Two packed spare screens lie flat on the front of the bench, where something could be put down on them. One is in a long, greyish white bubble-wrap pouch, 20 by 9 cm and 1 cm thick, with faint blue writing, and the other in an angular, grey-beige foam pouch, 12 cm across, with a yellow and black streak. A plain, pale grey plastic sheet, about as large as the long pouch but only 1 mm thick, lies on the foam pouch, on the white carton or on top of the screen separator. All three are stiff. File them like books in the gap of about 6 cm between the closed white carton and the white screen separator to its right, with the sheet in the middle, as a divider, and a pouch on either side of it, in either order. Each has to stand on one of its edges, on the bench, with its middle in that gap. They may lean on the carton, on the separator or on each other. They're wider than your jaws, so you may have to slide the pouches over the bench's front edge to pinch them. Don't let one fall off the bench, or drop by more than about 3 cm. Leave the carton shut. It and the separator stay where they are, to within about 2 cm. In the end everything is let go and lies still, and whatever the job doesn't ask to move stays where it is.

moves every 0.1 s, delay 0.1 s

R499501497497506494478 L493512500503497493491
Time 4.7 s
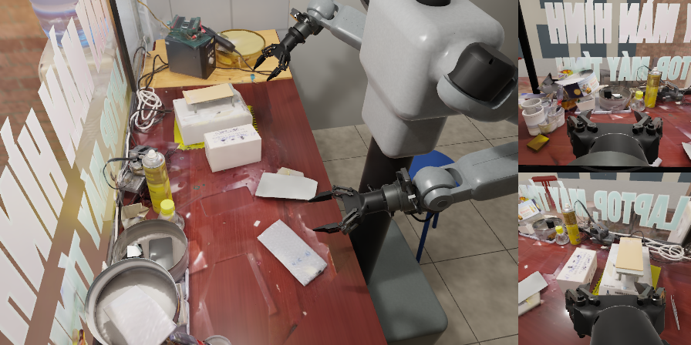C545 R502698571433561458447500585090e631676561 L530695408404528497496498600089e684646414

R499502494493511489478 L486523500506494485491
R497501487491513486485e541383593 L476528501508491480494e467555492
R498503484490516482500e535336623 L471534501510489476500e447574495
R511522464491512474500e510329622 L468534503510490476500
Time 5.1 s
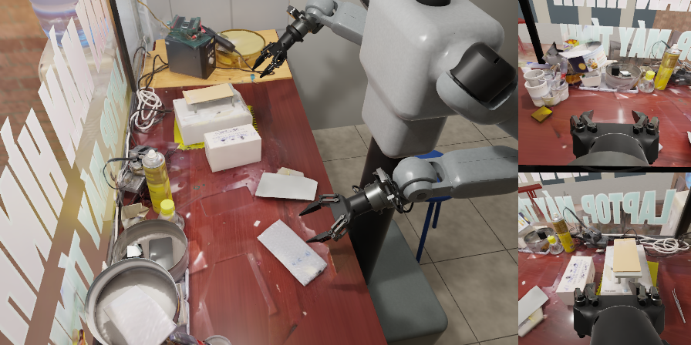C545 R497693571430561462461511591068e633663572 L524711407420559490480491598081e672661408

R519536441491508469500e480350605 L467535502510489476500
R528547419495497471500e459382584 L474547501509490468500e380537389
R535551405501487477500e445415565 L477556499510489462500e366531415
R535541407505477488500e441453544 L482559496510488457500e366528446
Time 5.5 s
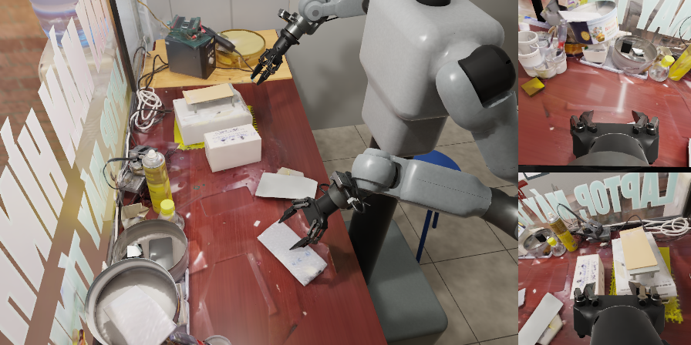C545 R501702549447574460465524591068e629630598 L514723410438578491464482592081e642678386

R524525422505476497500 L486559493511487454500e359498432
R517520432505478499500 L490554493512487454500e358465418
R515517430504478500500e420485522 L497550487510486454500e367447427
R514515430505477501500e403480517 L502540478506486460500e397450450
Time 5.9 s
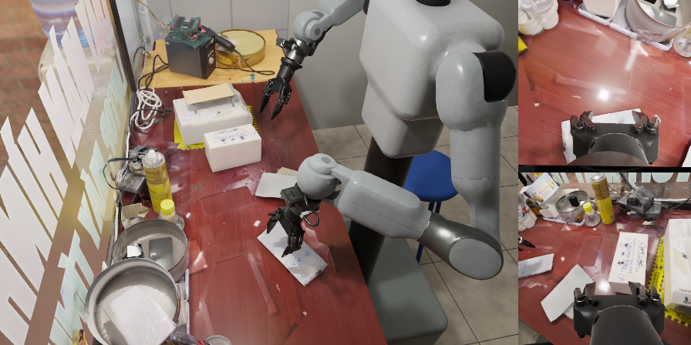C545 R507710524460578452443519580068e607620609 L510739415473596501450485585081e610679370

R519518430506476500500 L501529473503487470500e428462473
R518517430505476500500 L495514478499493488500
R518518432506476500500 L500506493499498497500
R518521435508476500500 Le492487491
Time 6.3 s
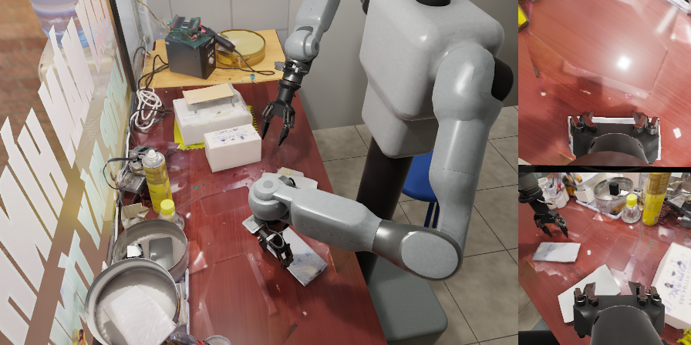C545 R511716496473581447422514561068e563611609 L511748409505600505437500577081e584666359

R520524434509476500500 Le490482488
R515530437515480498500 L499500495
R512537441520484496500 L500500498
R507541450524490494500 Le491485491
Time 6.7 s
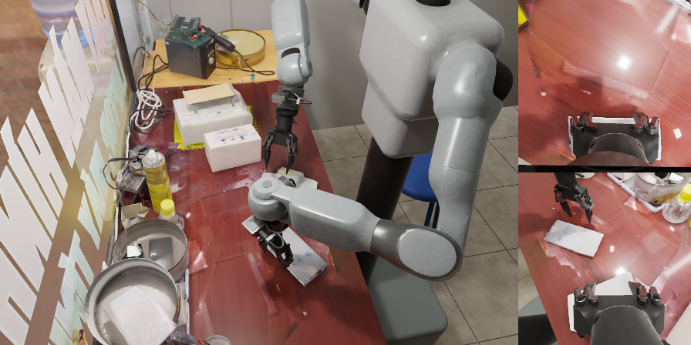C545 R515730471490592462408507540068e516607574 L511749408506600505436500577081e582662356

R503545463528497493500 Le488480489
R500536471523499495500e471505392 L499499496
R500527476516499497500e486498411
R497514490509498500500
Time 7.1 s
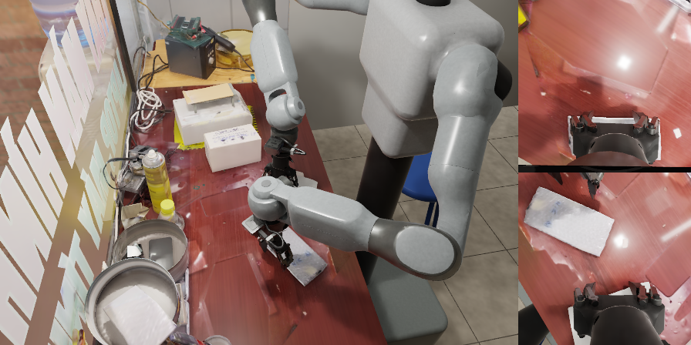C545 R516744462500600492409503541068e500611539 L511749409506600504437500577081e580659355

R498504495503498501500 Le493488494
R501501502 Le494489494
L500500498
R499501502
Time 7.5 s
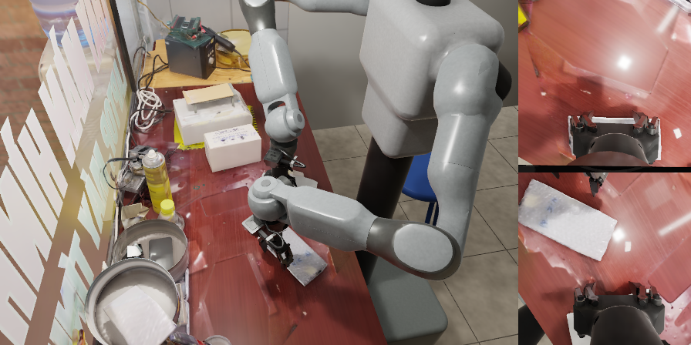C545 R516746460500600497408501540068e499610528 L511748409506600504437500577081e579657354

hold
hold
hold
hold
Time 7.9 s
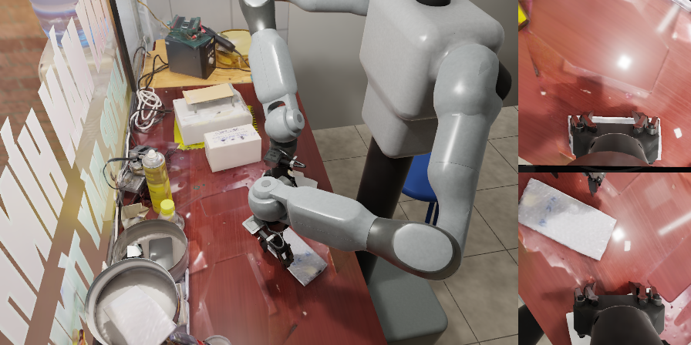C545 R516746460500600498408501540068e499610528 L511749409506600505436500577081e579657353

hold
hold
R500502500 L500502500
R500503500 L500504500
R501505500 L500505499
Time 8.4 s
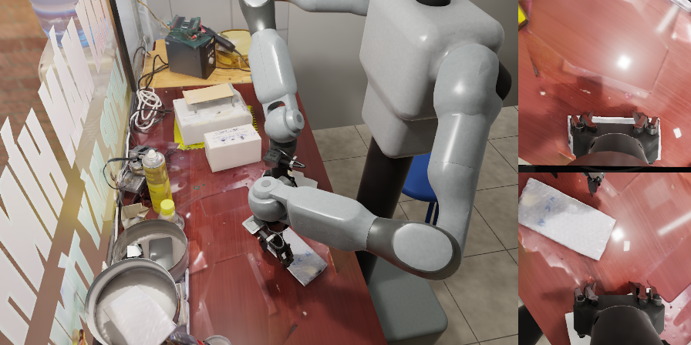C545 R515747461499600498408500540068e499610528 L511749409506600505436500577081e578656353

R502505500e500493491 L501506500e493492498
R502505500e500492489 L501507501e492491497
R499504500500500500500 L500505497
R499504500 L500505498
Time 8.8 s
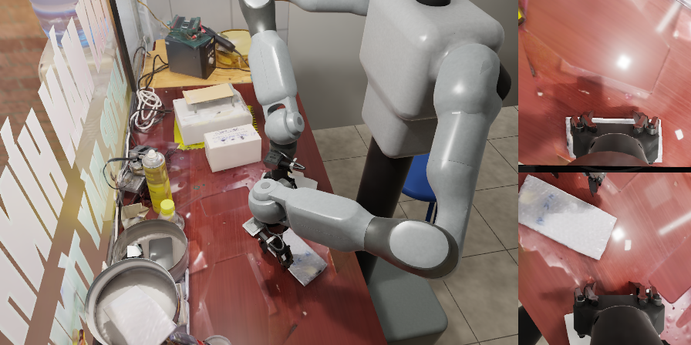C545 R516749461500600498408500540068e499609526 L511751409506600505437500577081e577655353

R500505500 L500505500
R502505500 L501506500
R502505500e500499495 L501507502e494495499
R502505500e500498494 L501507501e493494499
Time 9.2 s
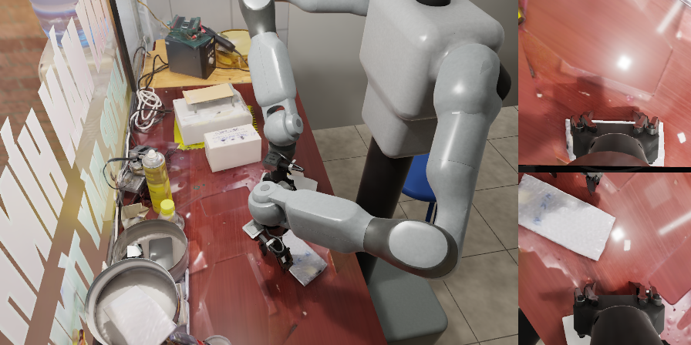C545 R515750461500600497408501540068e499610525 L511753409506600505436500577081e576654353

R500504501 L500505499
L500506499
R500500500 L500500500
R500500500
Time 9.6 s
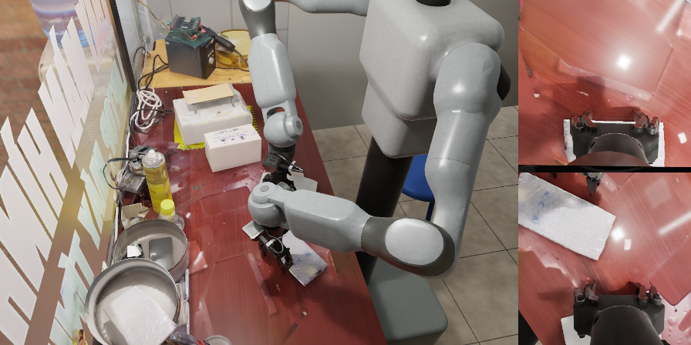C545 R515751461500600498408501540068e499609524 L511754409506600505436500577082e575653352

hold
hold
hold
R500502500
R500504500
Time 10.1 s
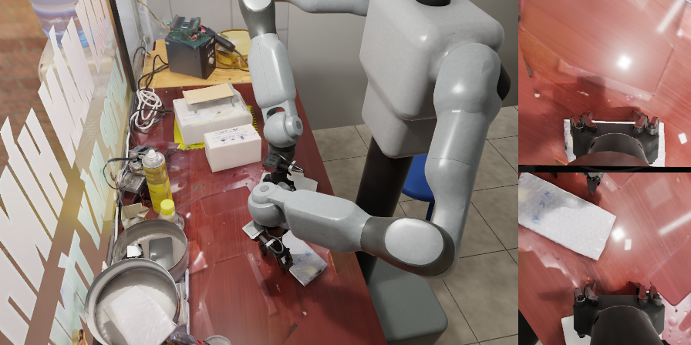C545 R515751461500600497408501540068e499610524 L511754409506600505436500577081e575653352

R501506500
R502506499
R502504499
R500500500
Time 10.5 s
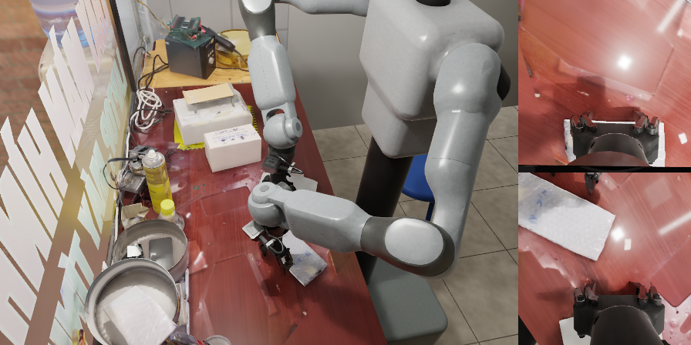C545 R515753461500600497408501540068e499610524 L511754409506600505436500577081e575653352

hold
hold
hold
R503498506 L506500504
R506496511 L512499507500499500500
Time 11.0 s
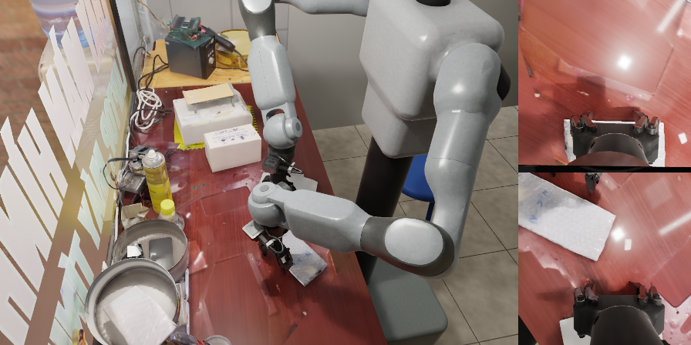C545 R515753461500600497408501540068e499610524 L511754409506600505436500577081e575653352

R508497517 L523499512501493500500
R509498520 L529499515501488499500
R511499522 L533499521502487499500
R511500521 L533499523502486499500
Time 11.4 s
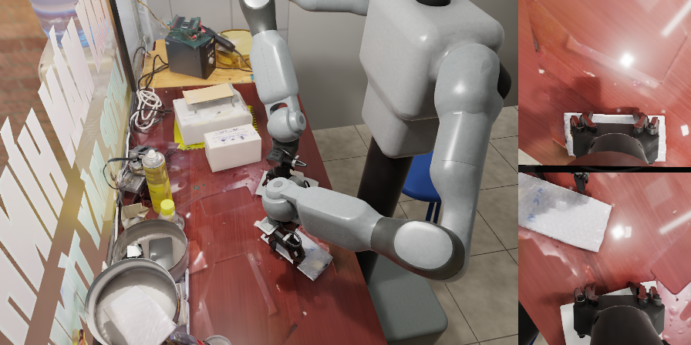C545 R519752469500600497408501540068e499609529 L522754415505600506425500566081e581654351

R512500522 L532499524502485499500
R514500522501499500500 L530499526502485499500
R520499523502496499500e500495504 L529499528502486499500
R524499524503493499500 L527499529502486499500
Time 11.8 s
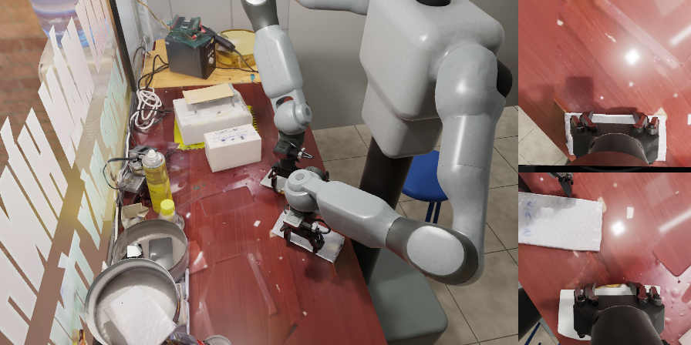C545 R525752477500600498407501538068e499608534 L534754425505599509412500547081e587657351

R525500525503492499500 L525499531503485499500
R526500525503493499500 L524498534503485499500
R525499527503493499500 L522498535502485499500
R525499527503493499500 L520498536503486500500e518526518
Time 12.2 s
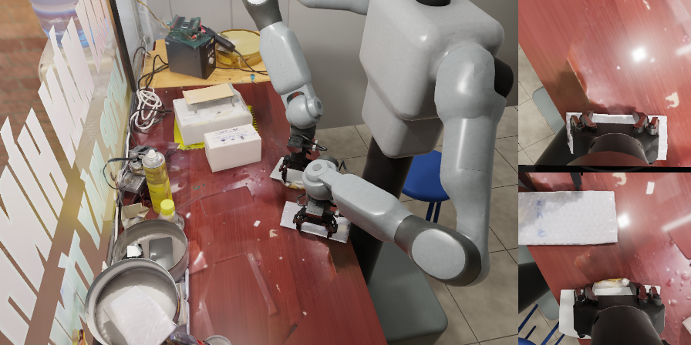C545 R534752487501600502404500527068e499607534 L544754438504599512403501524081e592664355

R523500528503493499500 L517499536503486500500e522529521
R523500528503493499500 L517499537503485499500
R523500529503493499500 L513498538502485500500
R523500529503493498500 L514498540503484499500e570549573
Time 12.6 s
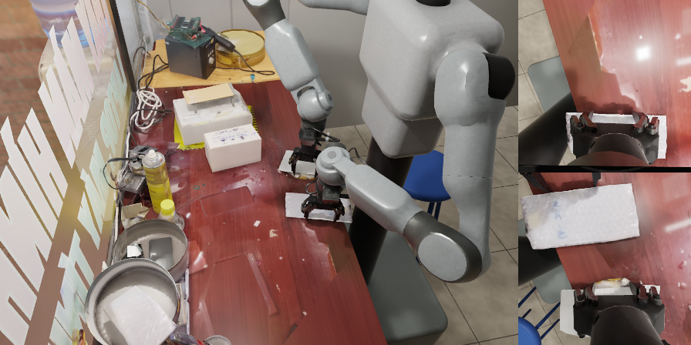C545 R542752497501600506402499518068e499607535 L549754450500599514400499507081e602675366

R522500531503493498500 L512499536504485498500
R521499531503493499500 L508500529503487499500
R519499528503494499500 L503500514501493500500e531510540
R517500525503495499500 L504500505e521504525
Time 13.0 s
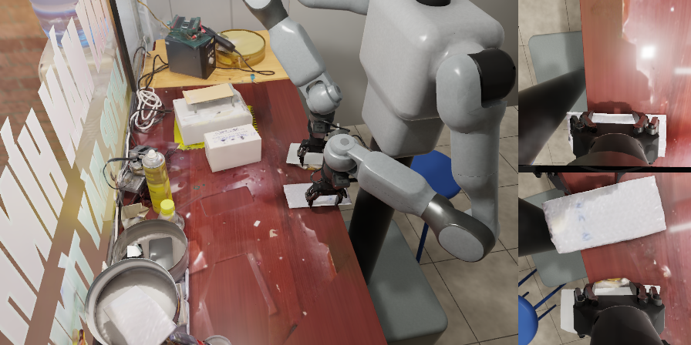C545 R550752510501599510400500507068e499608536 L553753464498598518401500488081e623689390

R509500514 L500500498
R505500505
hold
hold
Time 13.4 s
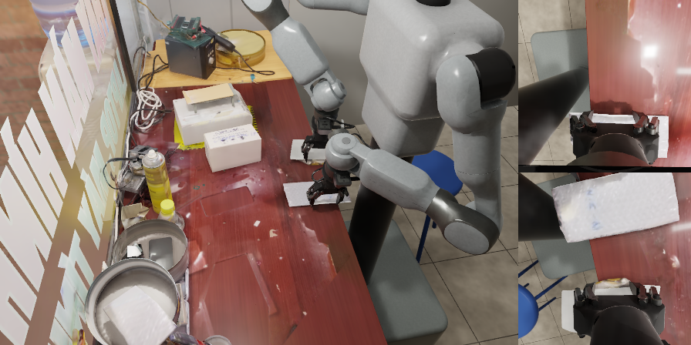C545 R553752513501599512400501505068e499608537 L553753464498598518401500487081e626689393

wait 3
R501487497499501500500 L501490494501503500500
R501475494 L502479490502506500500
R502477491494506499500 L497476473497513504500
R503484490489511498500 L496478460491519507500
R509490495485518495464 L497481452486522509500
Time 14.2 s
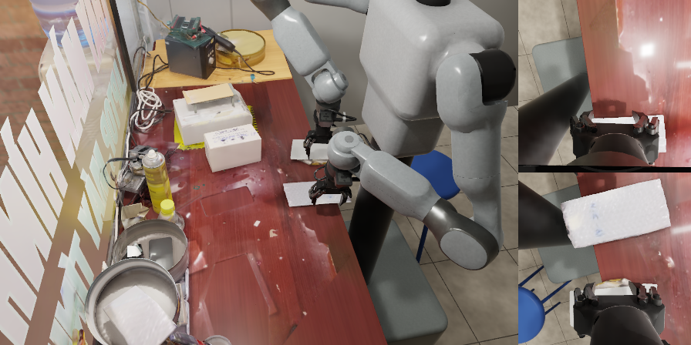C545 R554745510503600505401503510068e501603543 L554746456498599516400498501081e617683378

R512494495482523494464 L497484449484524510500
R512495499481526494474 L499486448484525510500e485461458
R514495498481526493492 L499486447484525510500e503464467
R514496499481526493500 L501486448484524509500
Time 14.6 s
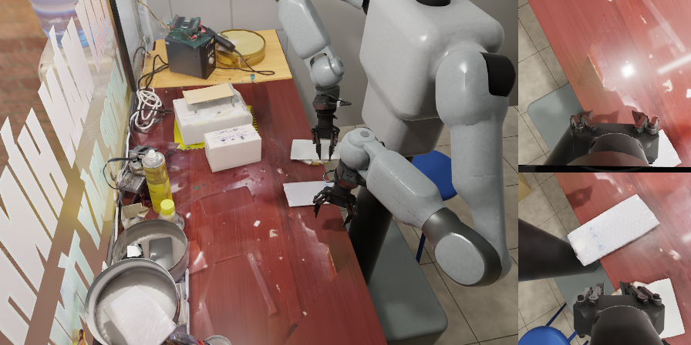C545 R559741506509596475409518537033e511601569 L552740434485599495408488537081e606667356

R512497498481525494500e555511570 L500486449485523509500
R513498500482525493500e562515566 L500486449485524509500
R512497498481527493500 L501486448484524509500
R513498499481526493500 L502487449484523508500
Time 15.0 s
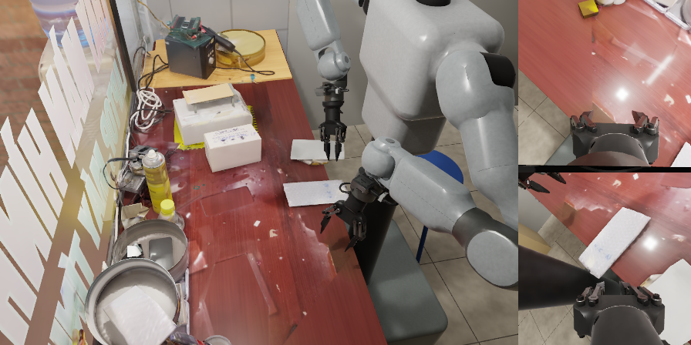C545 R564738502501581441431543558032e534606596 L550732409463591480433489573081e612645343

R516500500481525493500 L504488450484523507500
R516500500481525493500e555529528 L504491460488517506500
R517500500481525492500e520538507 L506495471491512503500
R520502501482524491500 L504498486495506501500
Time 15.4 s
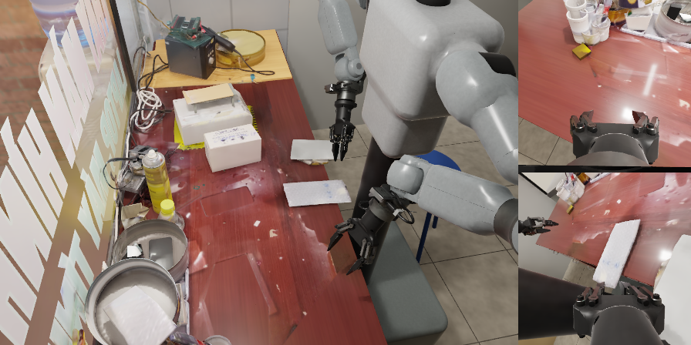C545 R567735500485562423455564562032e551616606 L550728394450583476454498589081e618627337

R529503497481521491500 L503501495
R526504494480522491500
R518504497476529491500e598544514
R515514502473535490500e615555505
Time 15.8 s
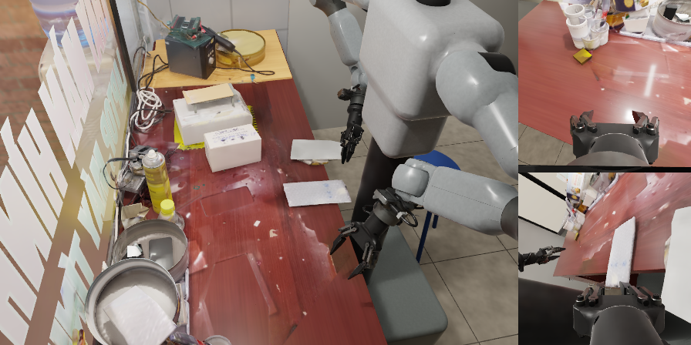C545 R573735495472545415475582552032e562633606 L550728392448582475456500590081e619623336

R514522505470541489500e626566493
R510536509468546487500e637575477
R507548513469549487500e642577459
R506549518477543489500e624561453
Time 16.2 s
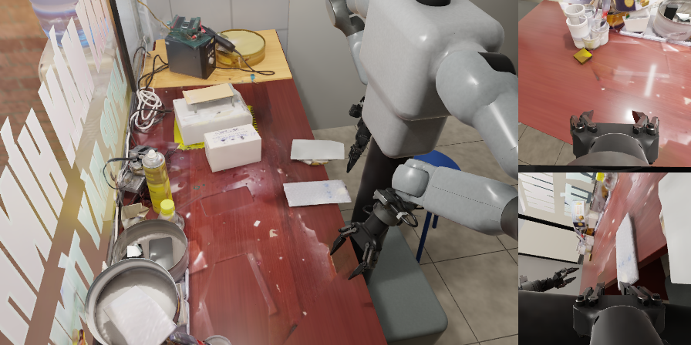C545 R574739490453523415495596529032e581648603 L550728391449582475456500590081e619623336

R509541513485532491500e591541454
R508521502494513495500
R499505498499503500500
R496501501
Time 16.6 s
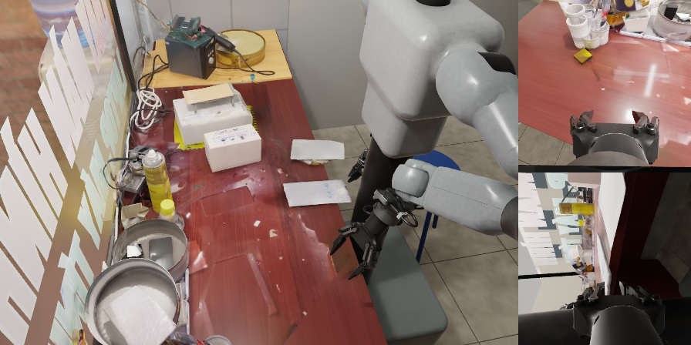C545 R577751494428515432512599509032e611664590 L550728391449582475456500590081e619623336

R498500500
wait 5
R492500494500502500500
R484501489500504500500
R480499485500503500500
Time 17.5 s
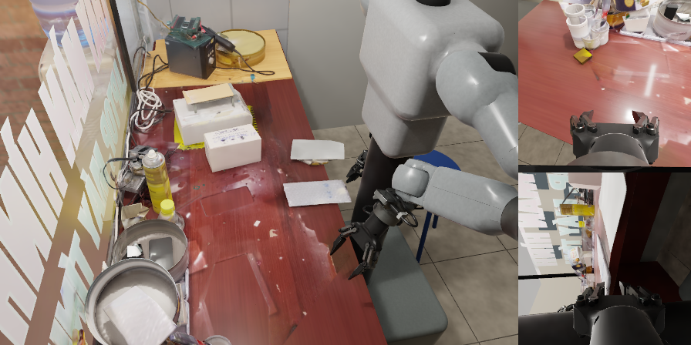C545 R574752492426515434511599510032e611664590 L550728391449582475456500590081e619623336

R481499485e505503495
R484498486e507502496
R486500490
R493500493499501499468
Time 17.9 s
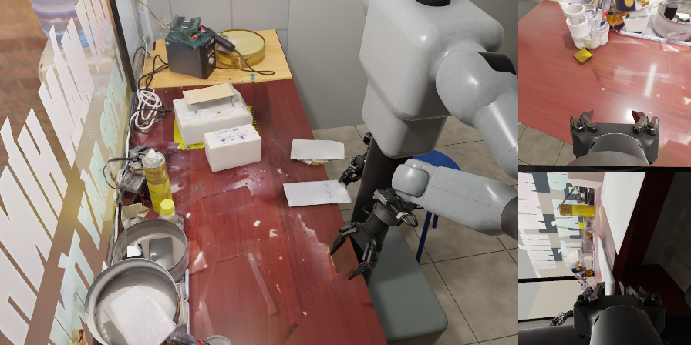C545 R567752487426515435511599510032e612666588 L550728391449582475456500590081e619623336

R497499497499501499468
R500500499500501499479
R500503501501500499490
R501503502501500499490
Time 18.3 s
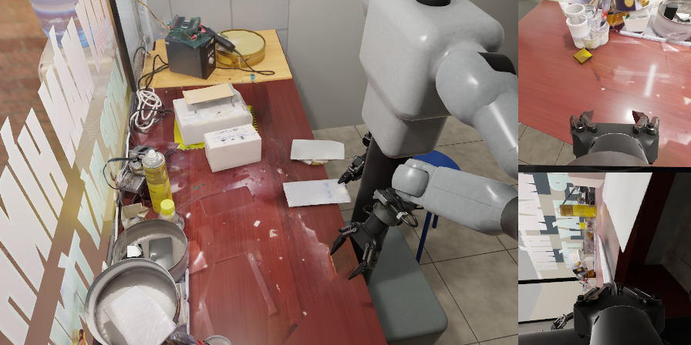C545 R566751486425514435511599509011e612666588 L550728391449582475456500590081e619623336

R501503502501500499490
R501503502
R501503502
R501503501
R501503501
R501502501
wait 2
R500489503
R500478504502500500490
R497468520509498503490
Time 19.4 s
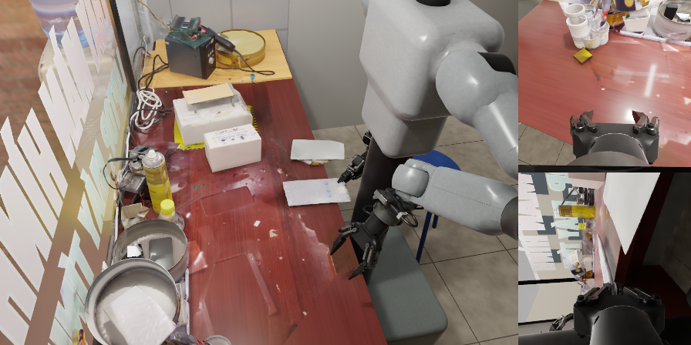C545 R566749487425516436512599511010e611663590 L550728391449582475456500590081e619623336

R495462535514496506490
R494460548519495507492e484438541
R492457551521494507492e511422533
R491458554523494508493
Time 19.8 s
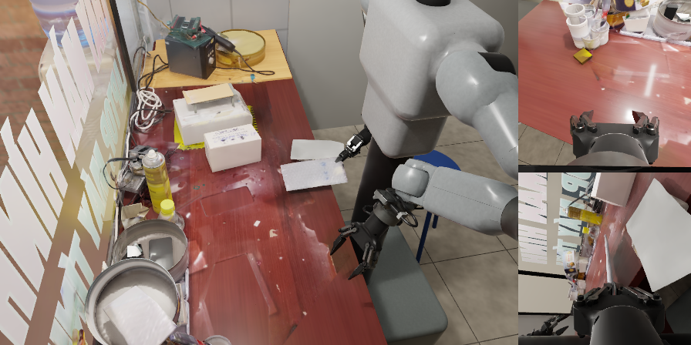C545 R563735505427529438503592539008e609640603 L550728391449582475456500590081e619623336

R491462558526495509493
R491471556528495509493e530423501
R489479553529494509493
R488488550529494509493
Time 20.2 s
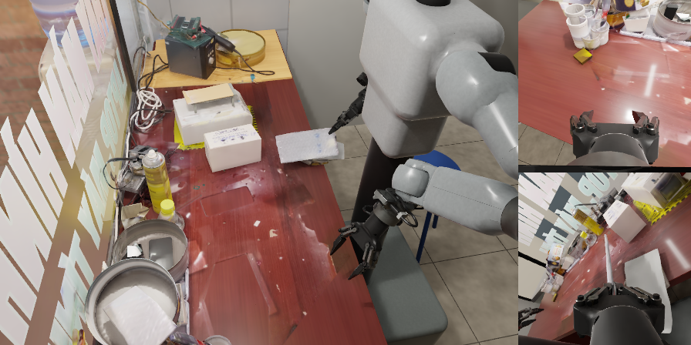C545 R559727526427543447490571570008e618614607 L550728391449582475456500590081e619623336

R487493545529494509493e525464487
R486496543529494510493e536474481
R485497544530494511493
R484498544530495510493
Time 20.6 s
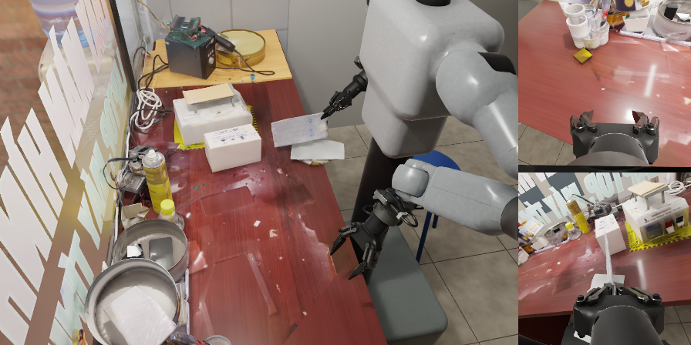C545 R554727549425556465475525594008e630600601 L550728391449582475456500590081e619623336

R484498542529495510493e550500466
R486497532522495508493e550507463
R487497528517498507493
R492497511508498504493
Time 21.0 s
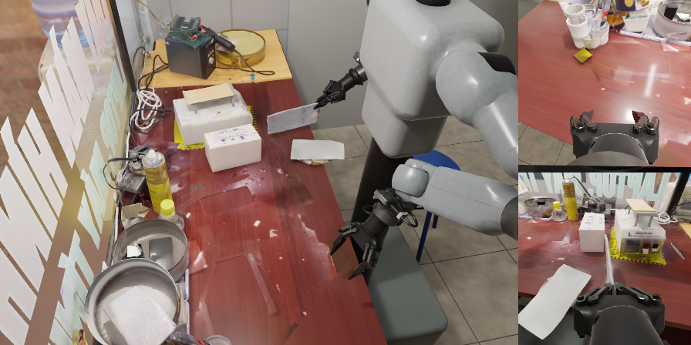C545 R551727563422558479468491594008e643599592 L550728391449582475456500590081e619623336

R496497499e509504492
R497498494e506503494
R497497495
R498498494
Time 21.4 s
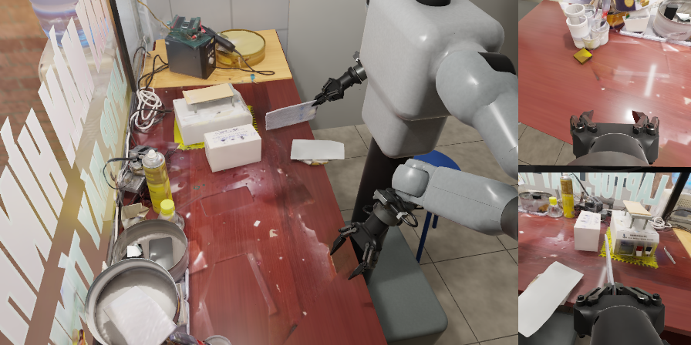C545 R550727566420558482469487594008e647601588 L550728391449582475456500590081e619623336

R498498494
R498498495
R498498497
R499499498
